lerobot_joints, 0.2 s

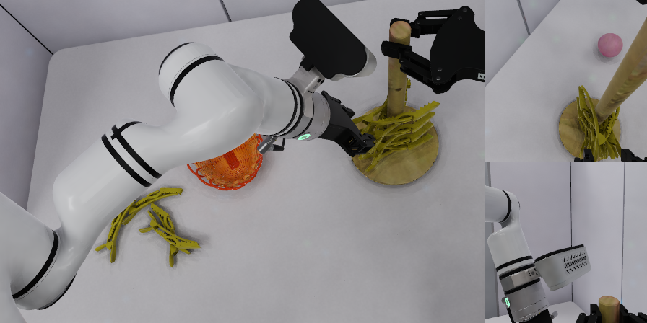R joints 35 112 -62 -52 -82 -79 88, 467 -46 322, 39 91 -9, 92 -40 0, 22. L joints -61 -100 118 69 119 69 -176, 435 5 161, 25 -35 -90, -84 -54 -2, 39. Camera 144 -12 863, 33 22 -92, 2 -97 -22
{"right_j1.pos": 34.8, "right_j2.pos": 112.4, "right_j3.pos": -62.5, "right_j4.pos": -51.8, "right_j5.pos": -81.6, "right_j6.pos": -78.9, "right_j7.pos": 88.4, "right_grip.pos": 35, "left_j1.pos": -61.4, "left_j2.pos": -100.3, "left_j3.pos": 117.9, "left_j4.pos": 68.5, "left_j5.pos": 119.5, "left_j6.pos": 68.6, "left_j7.pos": -176.5, "left_grip.pos": 63}

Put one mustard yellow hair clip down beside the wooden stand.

{"right_j1.pos": 34.8, "right_j2.pos": 112.4, "right_j3.pos": -62.5, "right_j4.pos": -51.8, "right_j5.pos": -81.6, "right_j6.pos": -78.9, "right_j7.pos": 88.4, "right_grip.pos": 0, "left_j1.pos": -59.1, "left_j2.pos": -96.8, "left_j3.pos": 117.0, "left_j4.pos": 75.0, "left_j5.pos": 118.5, "left_j6.pos": 71.5, "left_j7.pos": -178.3, "left_grip.pos": 72}
